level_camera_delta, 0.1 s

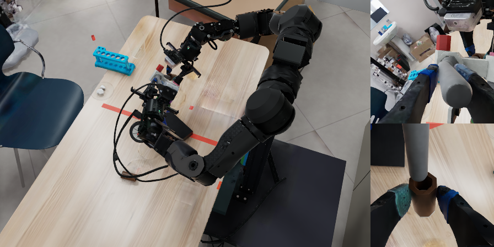R -49 1076 923, -52 82 -23, -67 -23 71, 25. L -86 957 800, 5 8 100, 80 59 -9, 15. Camera 1240, 0 83 56, 100 0 0

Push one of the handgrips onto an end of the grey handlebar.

R502499496499501499475 L500500500500500500485
